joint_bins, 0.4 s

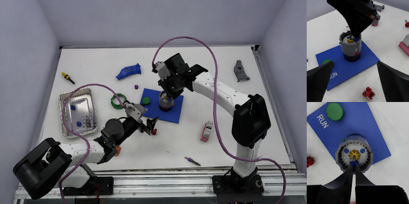R joints 35 109 92 -43 -6 -11, 361 -34 125, 33 37 -87, 74 -67 0, 6. L joints -45 73 14 59 0 1, 262 53 157, 72 -70 -1, -70 -72 0, 82. Camera -155 47 969, 50 -1 -87, -1 -100 1

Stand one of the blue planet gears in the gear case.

128 128 128 128 127 129 59 128 128 128 128 128 128 242
